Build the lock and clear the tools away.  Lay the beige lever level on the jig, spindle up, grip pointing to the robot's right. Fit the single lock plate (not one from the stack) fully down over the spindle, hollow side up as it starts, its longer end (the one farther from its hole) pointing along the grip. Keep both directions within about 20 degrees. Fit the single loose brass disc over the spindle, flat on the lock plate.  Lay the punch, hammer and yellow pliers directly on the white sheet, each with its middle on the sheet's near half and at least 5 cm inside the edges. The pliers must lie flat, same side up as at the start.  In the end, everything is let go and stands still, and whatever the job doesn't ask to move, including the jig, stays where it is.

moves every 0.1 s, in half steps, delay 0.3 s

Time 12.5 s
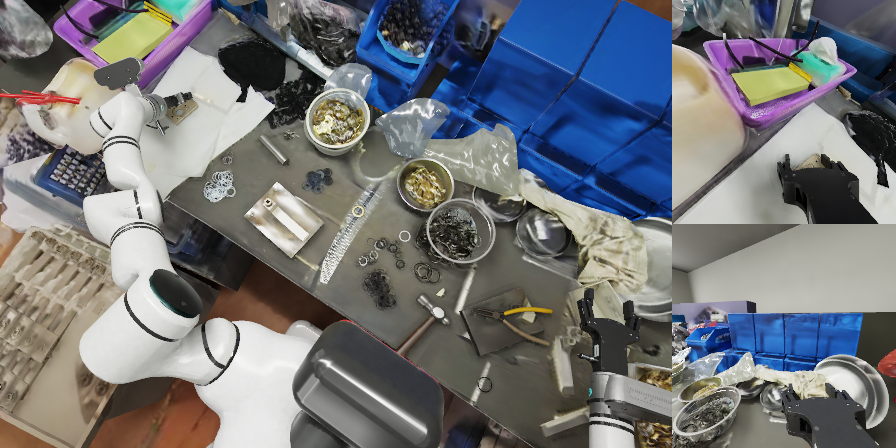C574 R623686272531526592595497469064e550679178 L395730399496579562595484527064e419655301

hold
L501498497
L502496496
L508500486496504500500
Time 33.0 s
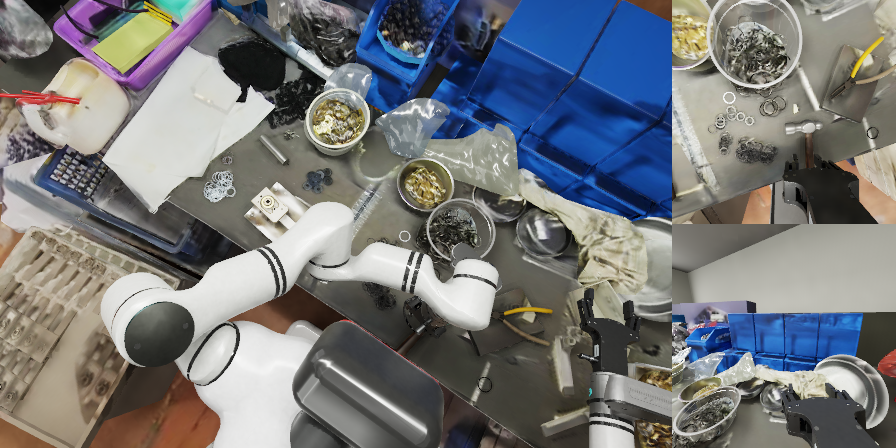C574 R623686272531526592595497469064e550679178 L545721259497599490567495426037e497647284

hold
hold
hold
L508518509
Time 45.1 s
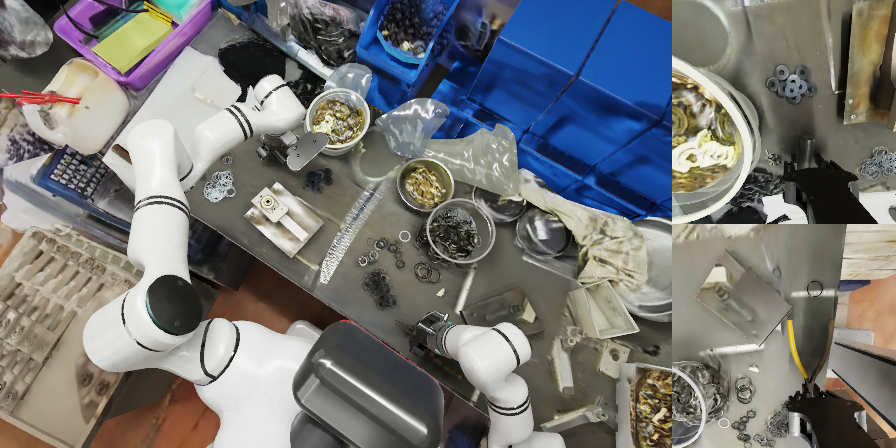C574 R540726256485598508451500413014e571673210 L459733365482597519428500430042e436642315

R507500500 L499502498500500500487
L499502498500500500487
L499502498500500500487
hold
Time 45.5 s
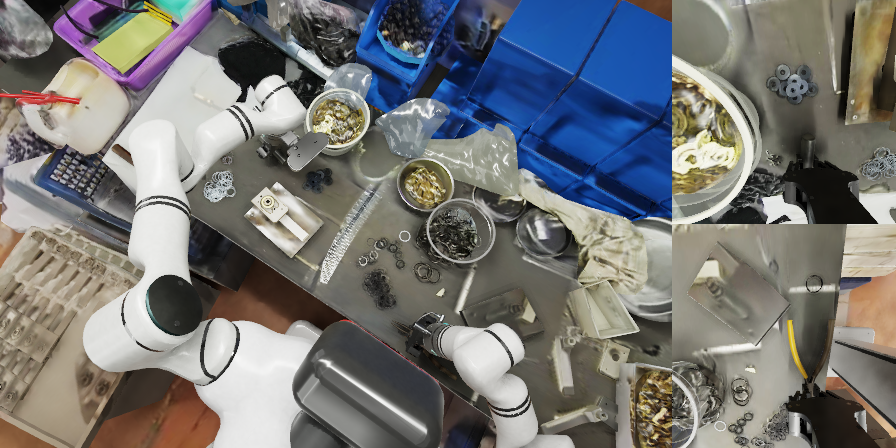C574 R540727256484598509451500413014e573673209 L459733365482597519429500430023e436642315

hold
hold
hold
hold
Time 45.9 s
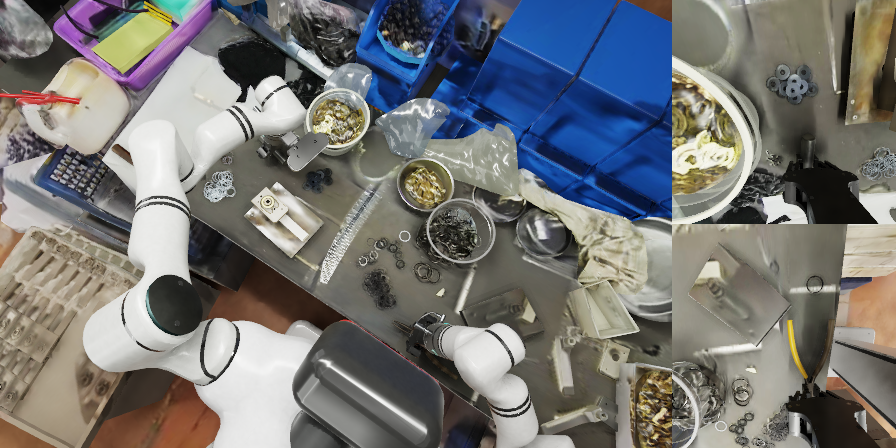C574 R540727256484598509451500413014e573673209 L459733365482597519429500430023e436642315

hold
R500502500 L499470498
R500506500 L499438498
R500510500e523486500 L449438509
R502512499e529482502 L400456512502502499490
R505510501 L359476508499502503490
R503510501 L364484509
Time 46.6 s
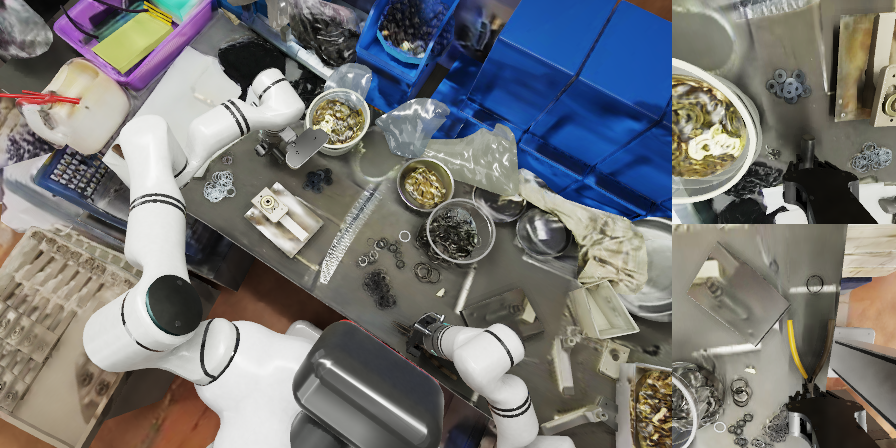C574 R539728256484598508451500413014e574672209 L458724365484597519428501431023e430638315

R501508502 L364488509502502499490
R502508499e512492500 L364490509
R502508499e513490502 L363492508501500502490
R503508501 L366492508501502502490
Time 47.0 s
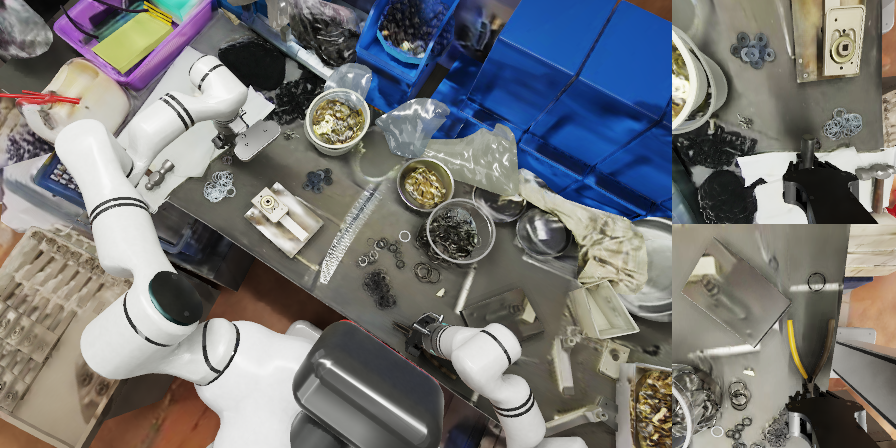C574 R540730256484598508451500413014e577670208 L430721366484597518425500434023e414633309

R501506502 L368492507
R501506502 L368494507502500499490
R500506500 L391508508e490512487
R500504500 L412520507502500499490
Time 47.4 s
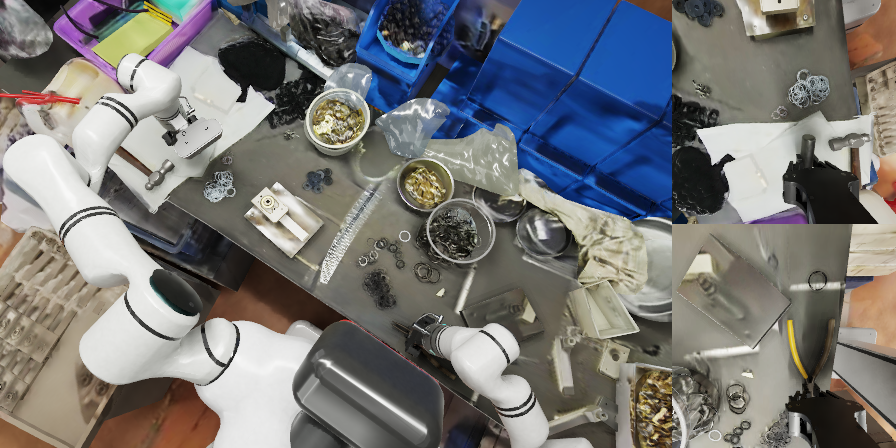C574 R540731256484598509451500413014e579670208 L402721367483597519423499436023e405631303

R500504500 L454528504
L480526505
R500502500500498500514e509492504 L502514511
R500502500500498500512e509492504 L504502507
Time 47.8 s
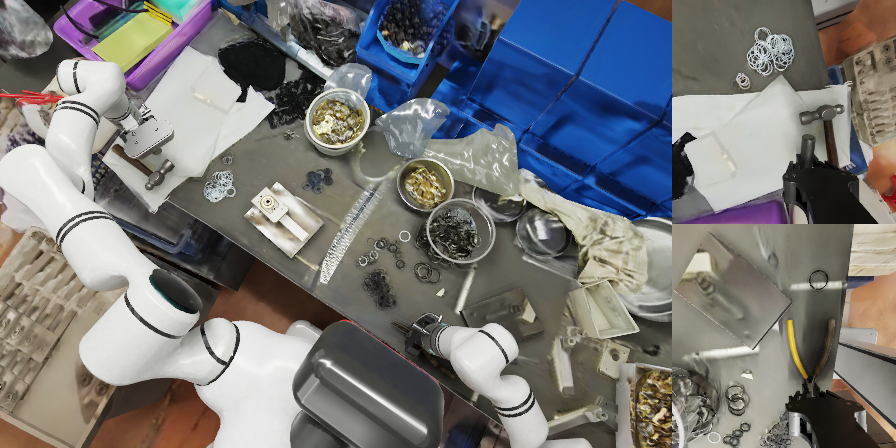C574 R540732256484598509451500413014e579669208 L382725368483597518423499436023e404633302

R503500501499500498510 L504496507
L503498505
L503498505
L503496505
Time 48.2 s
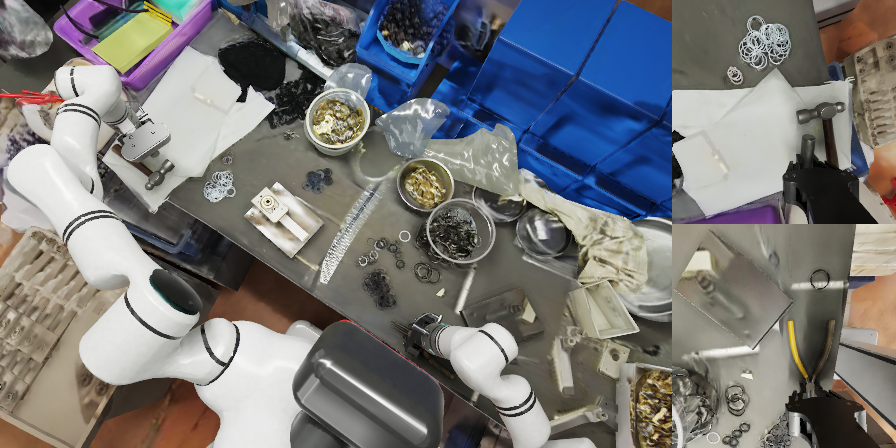C574 R540732256485598508452500412025e580669208 L382726368484597519423499436023e405634302

L502498503
hold
hold
hold
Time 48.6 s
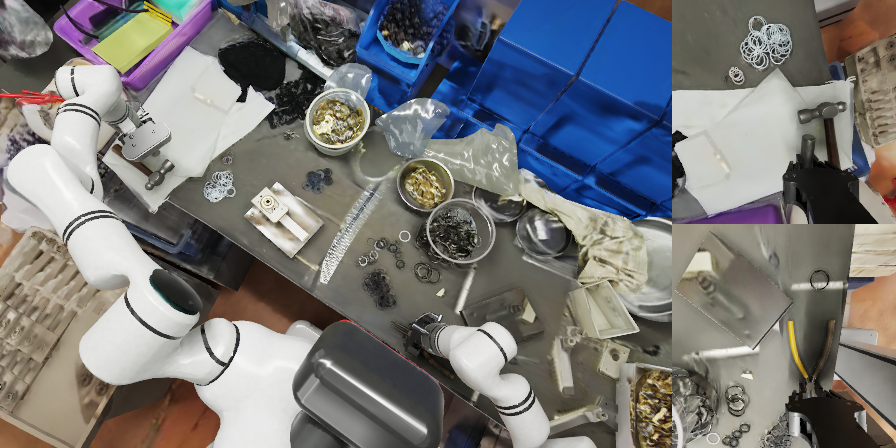C574 R540732256485599508452500412025e580669209 L382726369484597519423500436023e405634302

R500482500 L498504501
R500462500 L498508501
R537434483500498496500 L501512502
R572416465498498492500 L501512502
R604434444494500490500 L501512502
R616456433494500490500e575438431 L500512500
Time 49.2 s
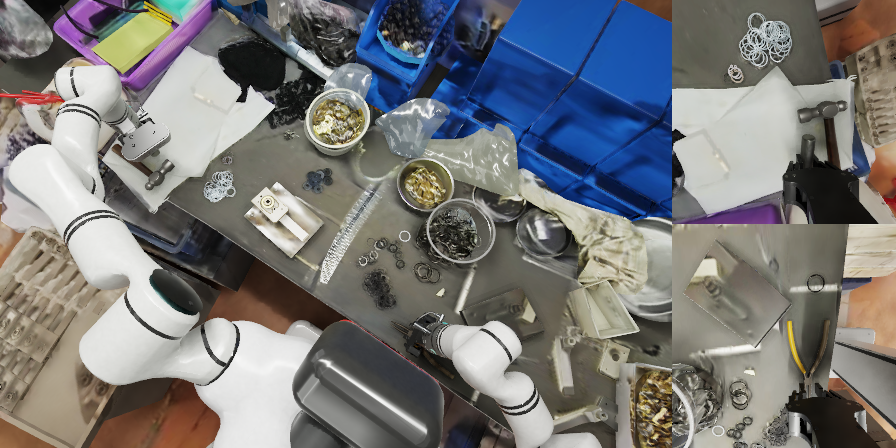C574 R542725255485598508452500412025e583666209 L382727369484597519423500436023e406635303

R620474416494502490500e571432399 L502512499
R620480412494502490500 L502512499
R611484401494504490500 L500510500
R604484396494504490500 L500508500
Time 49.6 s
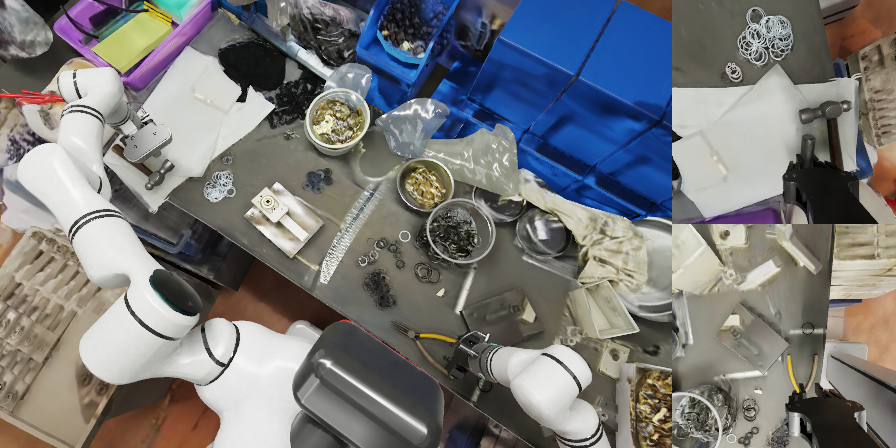C574 R566713240492600505453500412025e594655195 L382729369484597520423500436023e407636304

R585488400493504492500e496440382 L502506499
R571490411493504492500e486444397 L502506499
R550492434496502493500 L499506498
R531494454 L499506498
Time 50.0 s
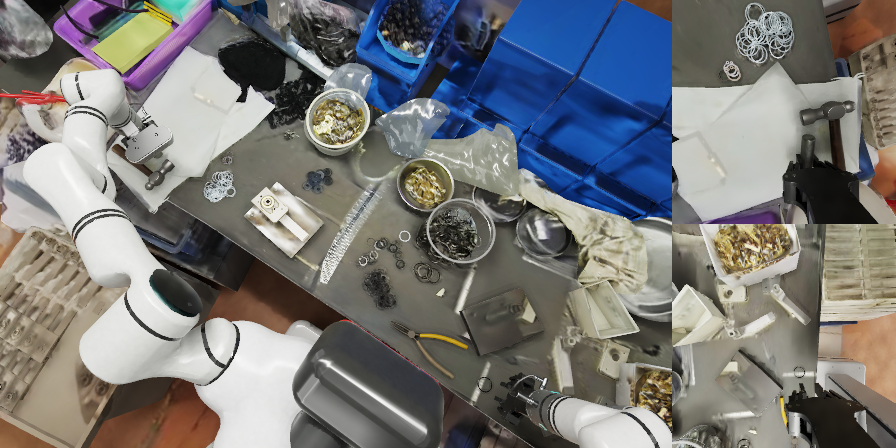C574 R584710224497600502453500412025e597646176 L382730369484597520423500436023e408637304

R512498477 L501504497501500502514
R504500491 L502502499501500502509
L496502498498502501507
L495502496
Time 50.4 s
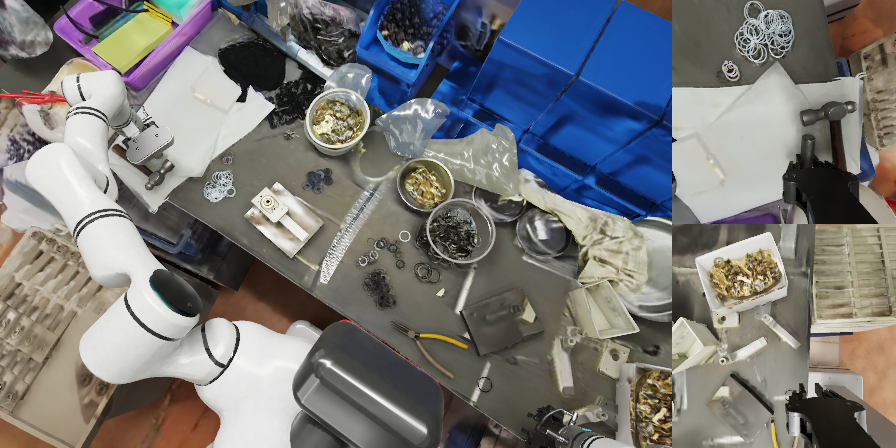C574 R591709214500600500452500412025e595639164 L382731370484597520423501436024e408637304

L503504498
L502504496
L498502497
hold
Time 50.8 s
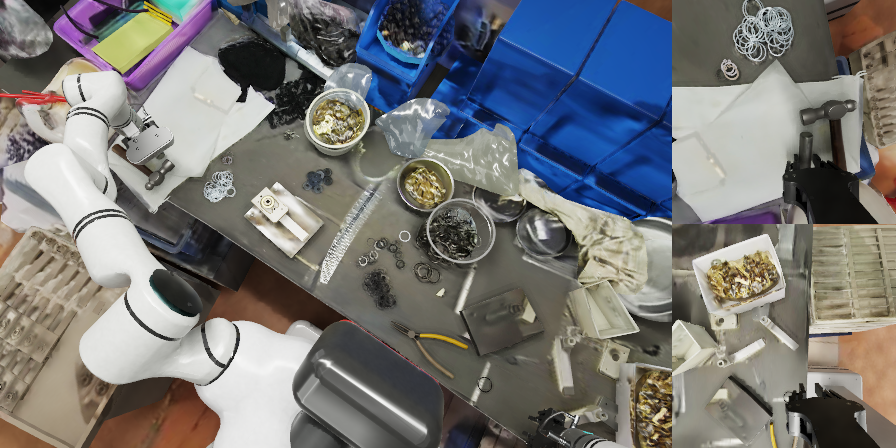C574 R591709214500600500452500412025e595639163 L382731370484597520423500437032e408637304

hold
hold
hold
L502476499
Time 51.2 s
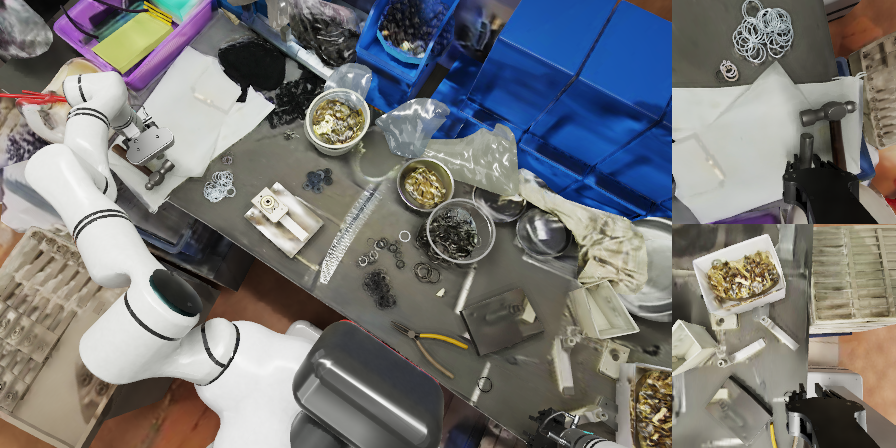C574 R591709214500600500452500412025e595639163 L382731369484597520423500437032e407636304

L502452499
L539444496499496498500
L582448490498492497500
L610466482497496495500
L613478476496496498500
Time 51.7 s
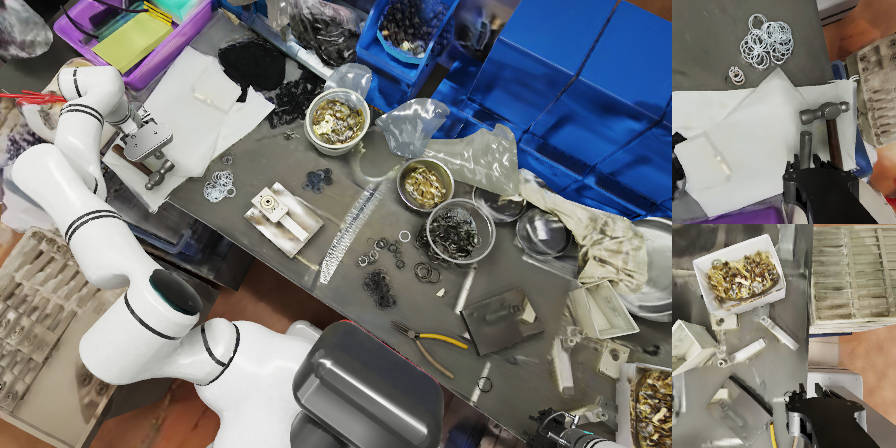C574 R591709214500600500452500412025e595639163 L386724369484597519424501435032e405634302

L620486472496496498500
L623484473497498495500
L622484466497498495500
L624484463497496495500
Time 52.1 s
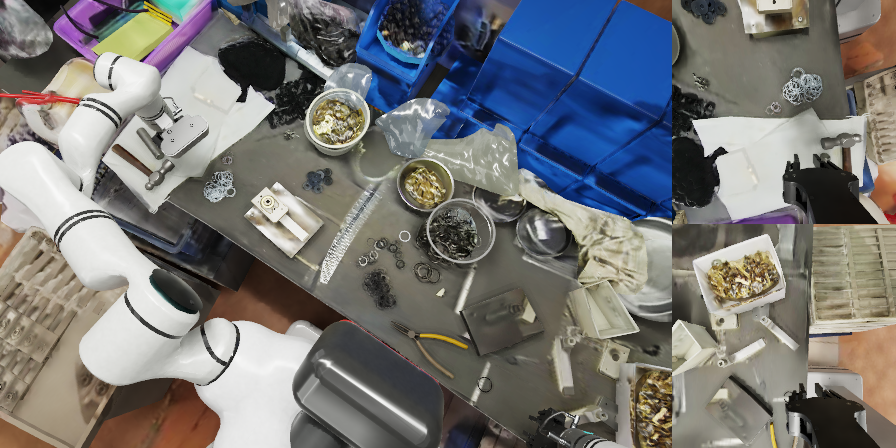C574 R591709214500600500452500412025e595639163 L411719364487598516428502431032e404630302

L624486458497496495500e539524524
L625486456497496495500e546528527
L623486449497496495500
L622484448497498495500
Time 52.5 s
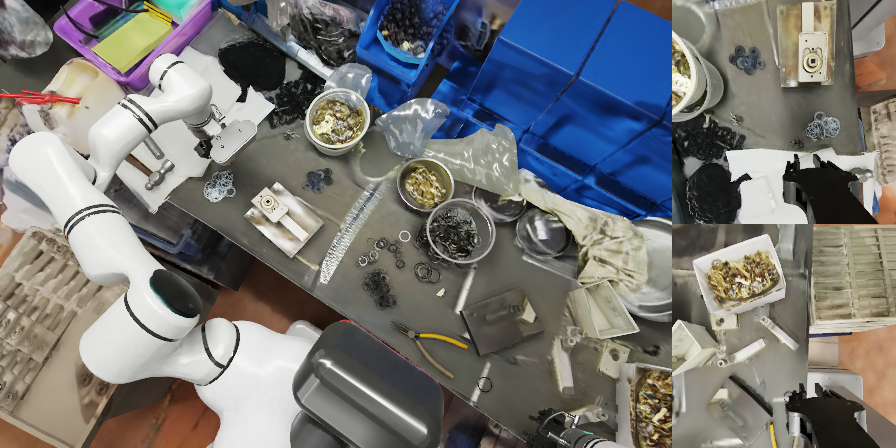C574 R591709214500600500452500412025e595639163 L436716356491599513431503427032e409632307

L618490441495498496500
L618494436497498495500
L616500428497498495500
L612504426497498495500
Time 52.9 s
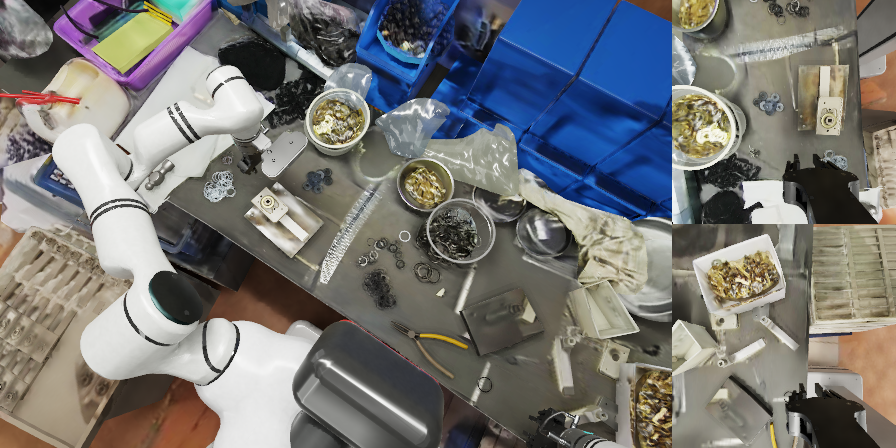C574 R591709214500600500452500412025e595639163 L461713344493599510435503424032e420637312

L609508421494498494500
L608508414494498494500e589540497
L603510410497496495500e589540490
L602510404496496493500
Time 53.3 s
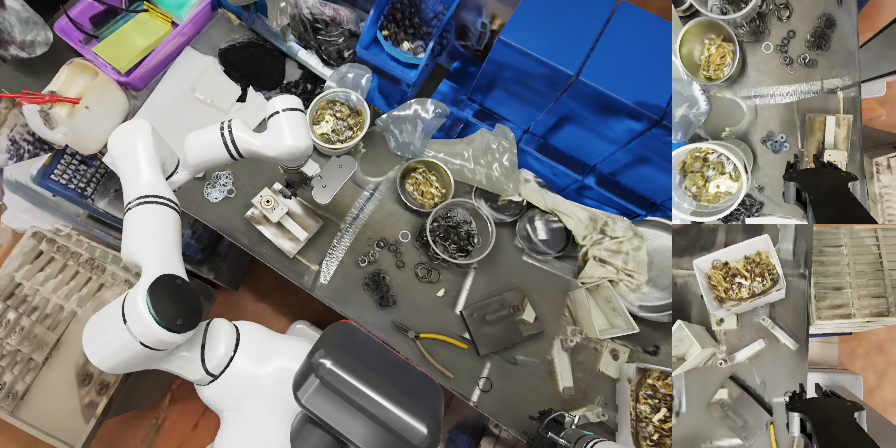C574 R591709214500600500452500412025e595639163 L483714329497600506439503421032e436642315

L595510401494498494500
L591510398495498496500
L587510394497498495500
L583508392496498493500
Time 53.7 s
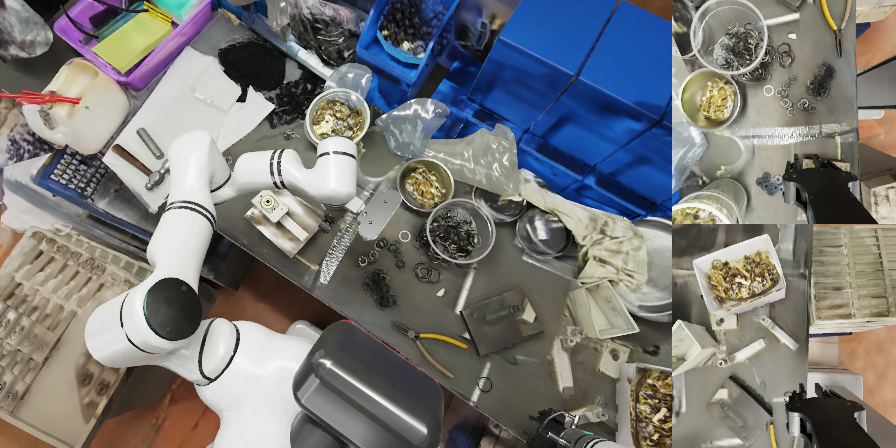C574 R591709214500600500452500412025e595639163 L503716310500600503443503418032e454649312

L579508389494496494500
L575510387495496496500
L573510383495496496500
L570508381494496494500e574488452
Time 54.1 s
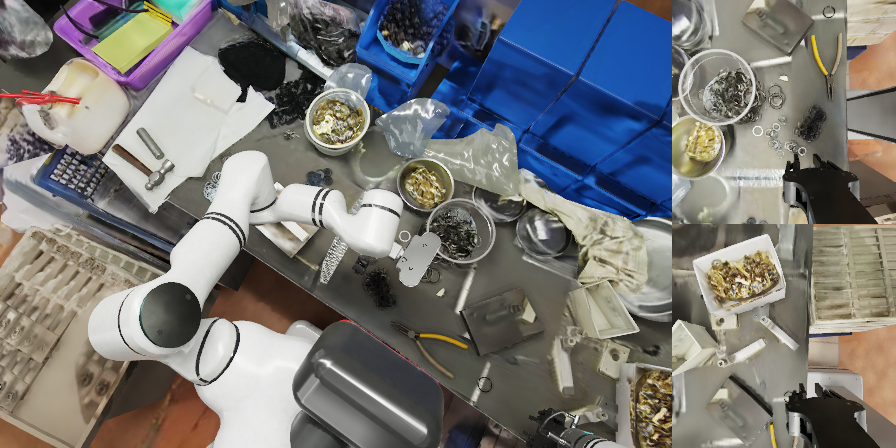C574 R591709214500600500452500412025e595639163 L520718289503600500447502415032e471653305

L557510395495498496500e561482462
L546512411497500495500
L529518439
L518520459496498498500e517488490
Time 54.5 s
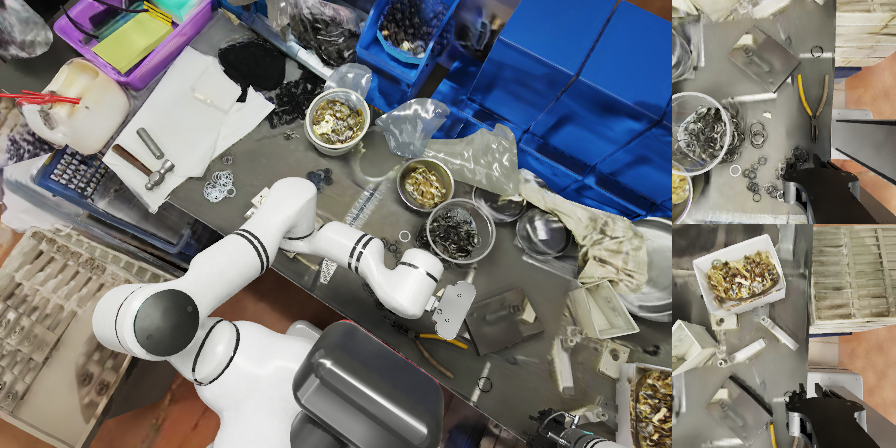C574 R591709214500600500452500412025e595639163 L533721266506600497450500413032e484653295

L510512485e509484504
L506500499
L502500503
hold
